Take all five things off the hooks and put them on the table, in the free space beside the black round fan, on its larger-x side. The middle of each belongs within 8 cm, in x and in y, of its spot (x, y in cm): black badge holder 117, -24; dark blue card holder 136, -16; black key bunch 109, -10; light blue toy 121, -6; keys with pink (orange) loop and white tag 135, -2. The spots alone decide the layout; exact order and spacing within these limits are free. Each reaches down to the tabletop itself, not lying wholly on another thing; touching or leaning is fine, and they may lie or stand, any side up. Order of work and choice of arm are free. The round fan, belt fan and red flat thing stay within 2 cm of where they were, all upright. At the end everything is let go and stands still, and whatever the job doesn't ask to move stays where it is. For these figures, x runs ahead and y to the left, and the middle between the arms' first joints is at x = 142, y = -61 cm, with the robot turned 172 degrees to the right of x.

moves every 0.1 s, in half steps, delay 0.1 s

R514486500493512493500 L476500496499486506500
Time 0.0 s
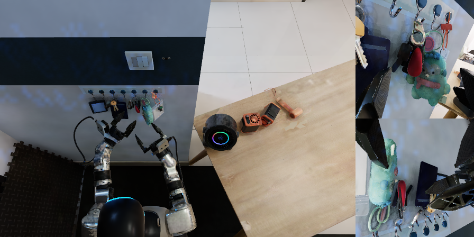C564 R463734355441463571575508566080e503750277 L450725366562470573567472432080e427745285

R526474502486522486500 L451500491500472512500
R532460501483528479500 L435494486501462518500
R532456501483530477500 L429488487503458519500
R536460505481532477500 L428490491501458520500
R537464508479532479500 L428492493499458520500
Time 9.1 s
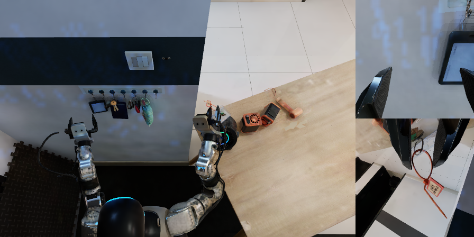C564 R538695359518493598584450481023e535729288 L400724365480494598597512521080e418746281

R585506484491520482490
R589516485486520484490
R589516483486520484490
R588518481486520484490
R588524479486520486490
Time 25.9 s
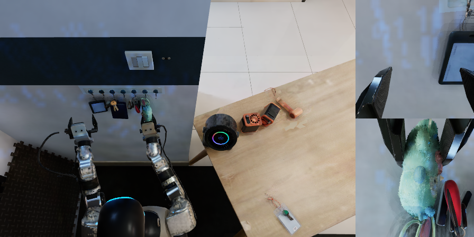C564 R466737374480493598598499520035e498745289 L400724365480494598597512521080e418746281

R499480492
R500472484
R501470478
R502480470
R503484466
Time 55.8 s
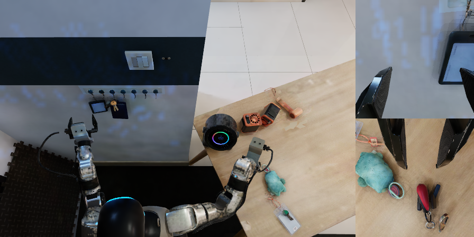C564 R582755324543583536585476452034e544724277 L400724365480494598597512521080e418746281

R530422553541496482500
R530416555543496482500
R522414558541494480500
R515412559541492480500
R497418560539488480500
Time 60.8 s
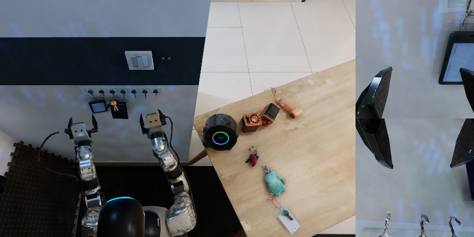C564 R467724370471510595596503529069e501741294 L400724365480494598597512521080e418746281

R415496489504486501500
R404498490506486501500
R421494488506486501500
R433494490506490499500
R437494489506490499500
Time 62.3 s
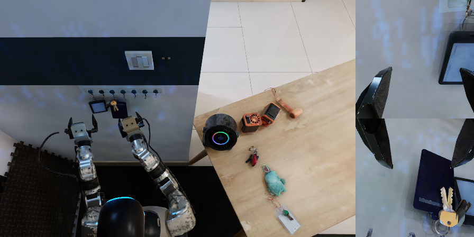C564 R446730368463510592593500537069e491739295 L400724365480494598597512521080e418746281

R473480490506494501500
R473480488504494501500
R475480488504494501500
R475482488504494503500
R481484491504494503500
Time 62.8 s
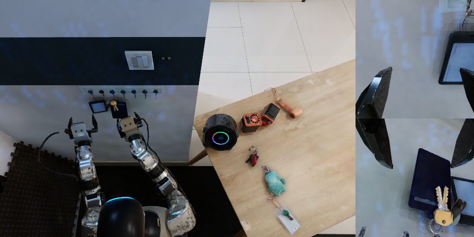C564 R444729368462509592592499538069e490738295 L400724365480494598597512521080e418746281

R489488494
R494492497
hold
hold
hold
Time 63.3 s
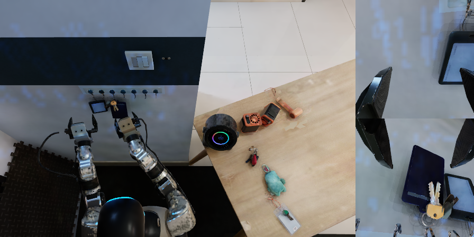C564 R442727367460508592592499540069e489737296 L400724365480494598597512521080e418746281

hold
R489500523502502500500
R475500547504504501500
R475506559
R485518556
R492518541
R495514532
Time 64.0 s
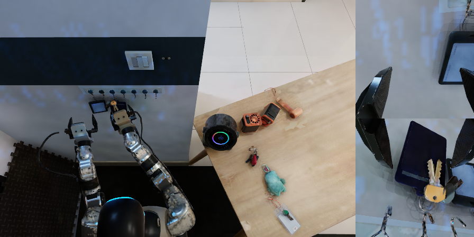C564 R437726377462505592592499538069e485730300 L400724365480494598597512521080e418746281

R499512518498502500460
R503508509498500500460
R504504503498500500460
R504504503498500500460
R504504503498500500460
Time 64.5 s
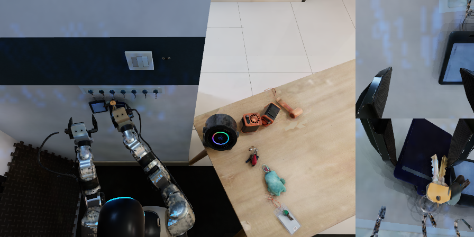C564 R436727378461506592592499539058e483728301 L400724365480494598597512521080e418746281

R502496498
R503486492
R502476484
R503470480
R506474471
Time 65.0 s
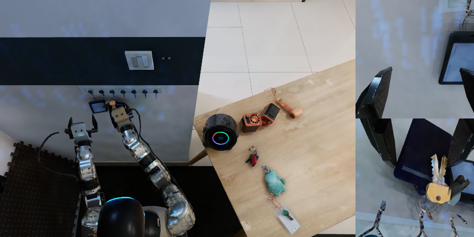C564 R436724376461507592592499539058e484729301 L400724365480494598597512521080e418746281

R511480467
R508486473
R509486479
R511490483
R513492484
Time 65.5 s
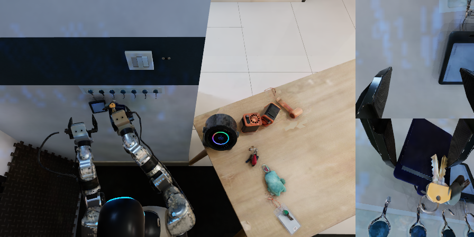C564 R438721371461507592592499539058e486732299 L400724365480494598597512521080e418746281

R512494486
R512494486
R510494485
R510494485
R509496491
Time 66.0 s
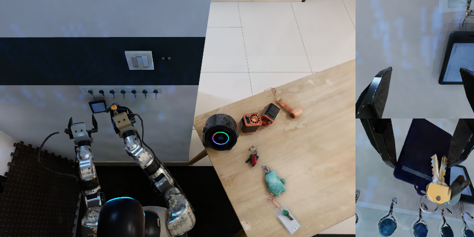C564 R440719368461506592592499539058e487734298 L400724365480494598597512521080e418746281

R505500495
hold
R502504500
hold
hold
hold
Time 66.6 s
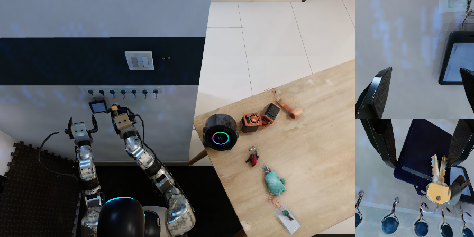C564 R441719367461506592592499539058e488735297 L400724365480494598597512521080e418746281

hold
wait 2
R529510498498498502490
R555522496495494503490
R572526495493490507490
R543512494495492505490
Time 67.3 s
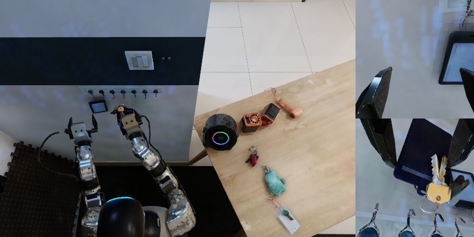C564 R450724367460509591591501540058e493738296 L400724365480494598597512521080e418746281

R544512490495492505490
R554520488493492505490
R569526484493490507490
R546514489495494505490
R543512484495492505490
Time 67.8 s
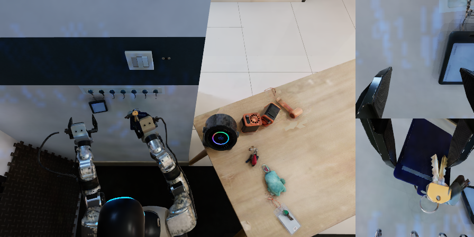C564 R462728365455512589589506545058e504743292 L400724365480494598597512521080e418746281

R554518480493494503490
R571528474491494503490
R545514482495496503490
R547512481495496503490
R554516474491496503490
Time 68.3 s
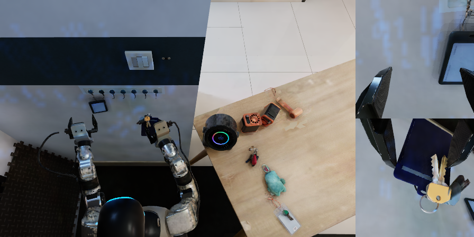C564 R472733361451514586587510548058e513745286 L400724365480494598597512521080e418746281

R571524468490496500490
R548512477494498501490
R548512475494498501490 L508500501
R555516468492498501490 L516500504
R570524462490500499490 L521500505
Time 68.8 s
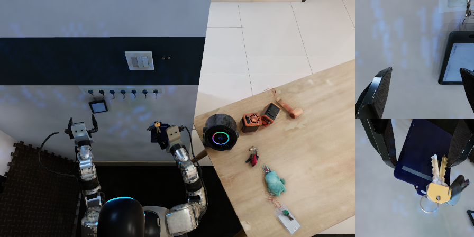C564 R485738354449521584586513549058e520746279 L401724365480495598597511521080e419746281

R548512475 L518498503
R549510473494500497490 L518498503
R556512464492500497490 L520496503
R573518456489502494490 L523496506
R549510471492500497490 L518496503
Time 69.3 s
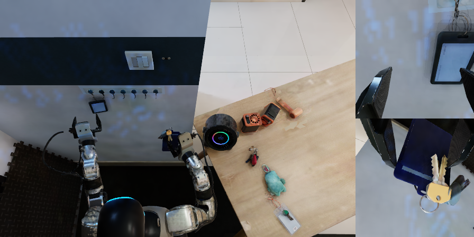C564 R497742346450527582586514549058e528744270 L405724366480495598597511520080e421746282

R551506469492502497490 L516498502
R559512460491502495490 L520498503
R572516450487504492490 L523498506
R551506469493504495490 L518496505
R551502467491504495490 L518496503
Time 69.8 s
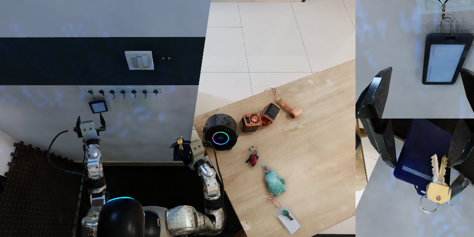C564 R508745338451535580587513547058e534741261 L408724367480494598597511520080e423746283

R561506459487506494490 L520498503
R574512448483508491490 L524498504
R553504468491506495490 L518498505
R554500466491506493490 L518498505
R565502459487508492490 L521498505
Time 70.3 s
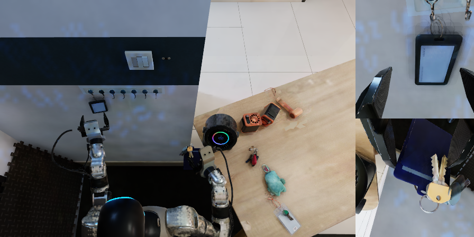C564 R517746330454543577588513545058e537736253 L412724367480494598597511521080e425746283

R578504449483512489490 L525498506
R557500468489510492490 L520498503
R559498468489512492490 L510500501
R570500462485514492490 L504502501
R586502450481516489490
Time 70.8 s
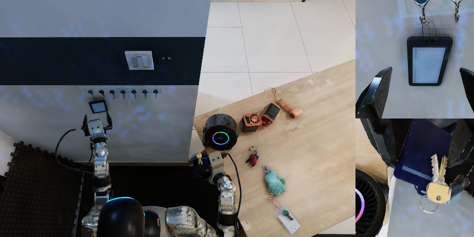C564 R529747321461554575591512539058e540730246 L414723368480494598597511521080e426746284

R564498465487512492490
R568494468489516490490
R576496465486518488490
R592500455482522485490
R568498468487516490490
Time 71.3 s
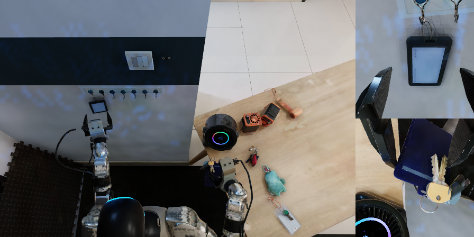C564 R542748313470564571595510530058e541723241 L415723368480494598597512521080e426746284

R570496466489518490490
R577498461486520488490
R592502453482524485490
R570498468488518488490
R568500464488520488490
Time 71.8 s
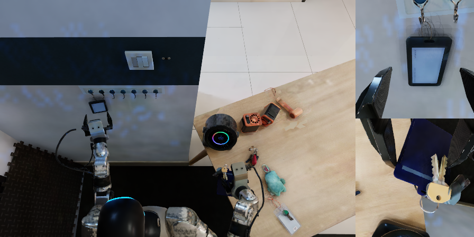C564 R554749306481573566598507520058e542718238 L415723368480494598597512521080e427746284

R573504456484522487490
R587506446480526485490
R588508442480524485490
R586508438480524483490
R582510437480524483490
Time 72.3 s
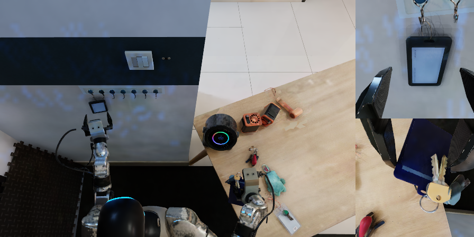C564 R567752296495582558600501506058e542714237 L415723368480494598597512521080e427746284

R577512435478524485490
R575514428476524484490
R571512428476522484490
R570512426474522484490
R570512424474522484490
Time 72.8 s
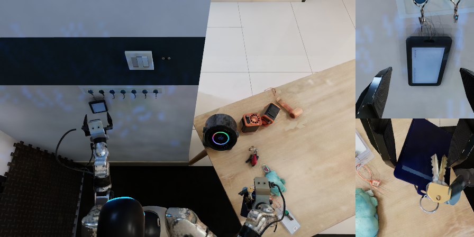C564 R579757284509589544600493494058e542711236 L415723368480494598597512521080e427746284

R568512421474522484490
R551530443482516487490
R532548464489510490490
R520548477495506493490
R518538474495506495490
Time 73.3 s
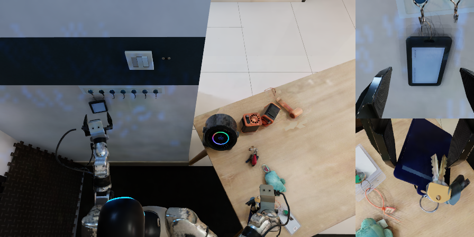C564 R585767277515593535599488489058e542713237 L415723368480494598597512521080e427746284

R520520477495506495490
R519510479495506495490
R517500480497508495514
R517496480497508495514
R517496480497508495512
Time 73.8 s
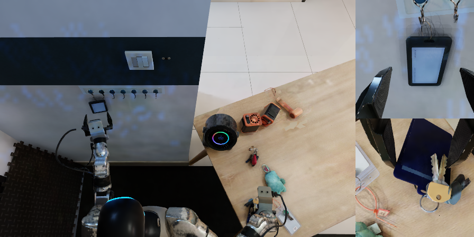C564 R585771276515593534599488490069e542716237 L415723368480494598597512521080e427746284

R517492480497506495500
R517490480497506495500
R517490480497506495500
R515490484497506495500
R506474485
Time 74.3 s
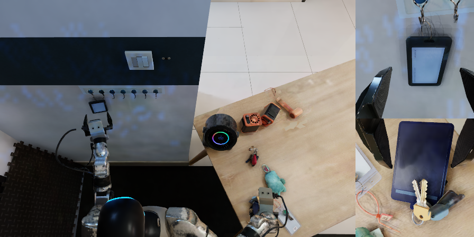C564 R587770275517593533598486488071e542715237 L415723368480494598597512521080e427746284

R497456481
R492444487
R490446497
R492456499
R492464499
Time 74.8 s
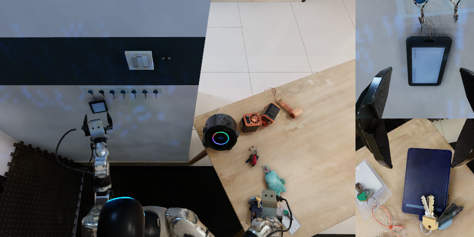C564 R586761270519593531598484487071e541710234 L415723368480494598597512521080e427746284

R494470499
R494476499
R496480497
R496482497
R497482495
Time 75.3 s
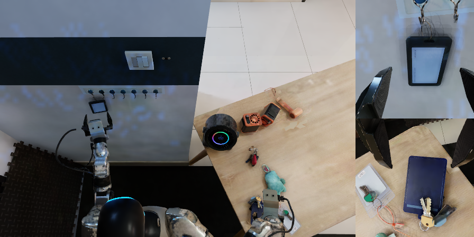C564 R586756270519593531598485487071e540707232 L415723368480494598597512521080e427746284

R496482497
R496486497
R498492498
hold
hold
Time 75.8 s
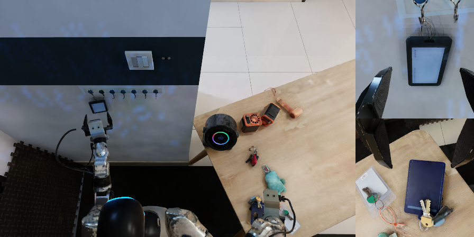C564 R585753270519593532598485487071e540705232 L415723368480494598597512521080e427745285

hold
L498498526502500498500
L494498552503498494500
L491498561
L488502555
L488504541
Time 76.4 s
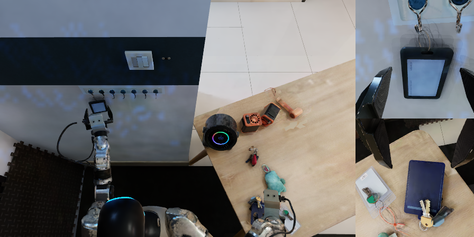C564 R585753270519593532598485487071e540705232 L414723377479493598597510522080e427741289

L489502531
L492500515500500500460
L497494508502502500460
L498492502502500500460
L498492502502500498460
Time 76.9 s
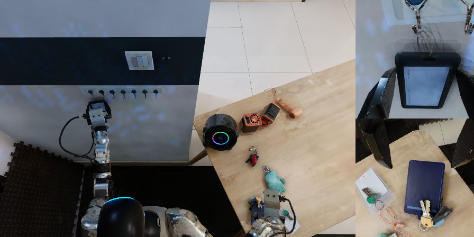C564 R585753269519593532598485487071e540705232 L413724381479494598597511521068e427738292

L498492500502500498460
L497484495
L498474490
L498466484
L499468480
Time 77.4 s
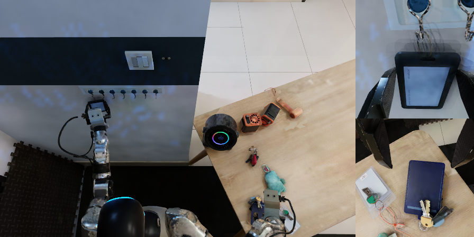C564 R585753269519593532598485487071e540705232 L413720379479493598597510522068e426738292

L502476472
L505482468
L506486473
L509490477
L511492481
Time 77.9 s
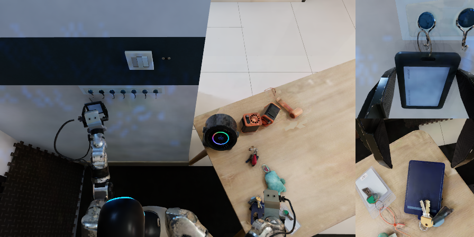C564 R585753269519593532598485487071e540705232 L413716374478493597597510522068e426740290

L511494483
L510494485
L510496485
L511496483
L508498487
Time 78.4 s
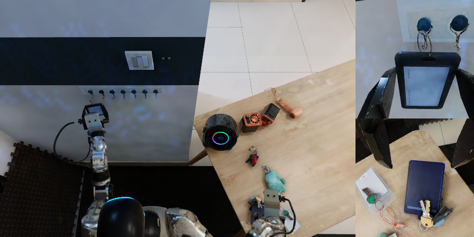C564 R585753269519593532598485487071e540705232 L414715370478493597597510522068e426741289

L505500493
L505502497
L504504499
L504504499
hold
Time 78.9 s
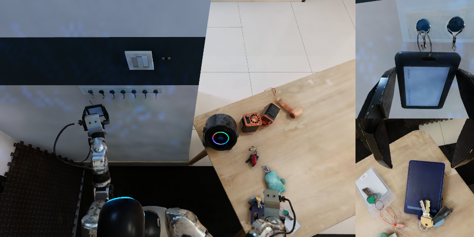C564 R585753269519593532598485487071e540705231 L415714370479493597597510522068e427742289

hold
hold
hold
R482506526512492502500 L520502489498514500490
R466510552526486504500 L539504480496530497490
R468508552524486504500 L539502482498528498490
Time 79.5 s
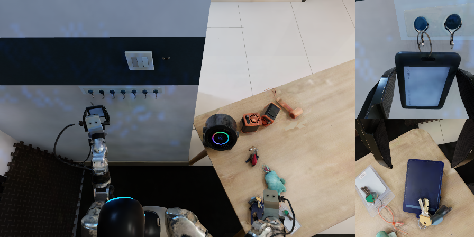C564 R583754272517591538598487488071e539707231 L418715368485495599598509515068e426743288

R463508557524484504500 L541498480498530498490
R456510562525482506500 L544500476498534498490
R459508557523482506500 L539500480498530498490
R457506558524482504500 L539502480498530498490
R450508563526482504500 L541502480497532495490
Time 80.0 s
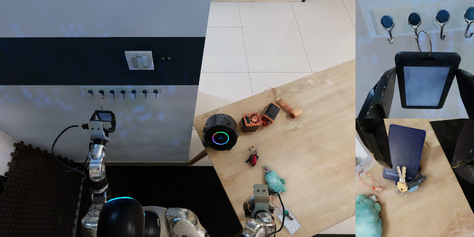C564 R576756283509583555600491497071e537714230 L427716364508496600599508492068e424744285

R453508560523482506500 L537504481496530497490
R449506559523482506500 L537502483499530496490
R444506560525482506500 L541506484496532497490
R442506560525482506500 L539504484498530498490
R438502562523482506492 L539502486498528498490
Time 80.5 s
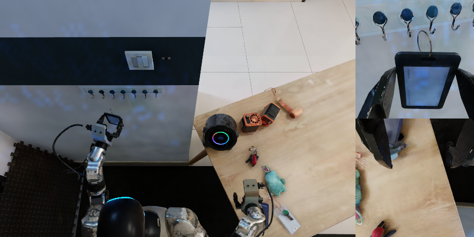C564 R565758296499571570600495506071e535722231 L437716360531498595595506469068e422745284

R434500563525482506492 L542504488496530497490
R432500561525482506495 L544504488496530497490
R430498560525482506480 L544504492496530497490
R426496562525482506481 L546504493498532498490
R424496561525482506490 L543502494498532498490
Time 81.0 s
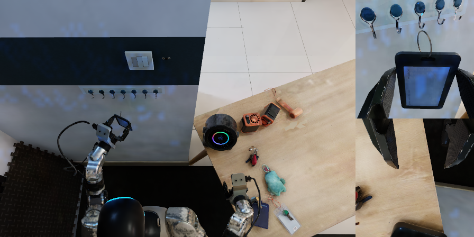C564 R553759308489557581599498515046e532729234 L447718358552499585585504448068e421744284

R422492559525482506500 L545504495498530498490
R421490557525482508500 L545502497499530496490
R416486558527482508500 L545502497497530495490
R439490539518486505500 L529500498498520498490
R438486537518486505500 L531500499498520498490
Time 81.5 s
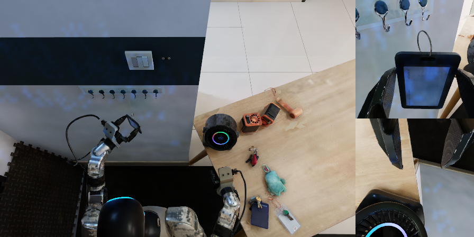C564 R539758319479542588597500523045e528736237 L457719356569500572572502431068e420742287

R429482542521486505500 L537502497498524498490
R415476552527484508500 L543502498499530496490
R436480537519486505500 L529500498499520496490
R434478535518486505500 L529500498499520496490
R424474537519486507500 L537498497499524496490
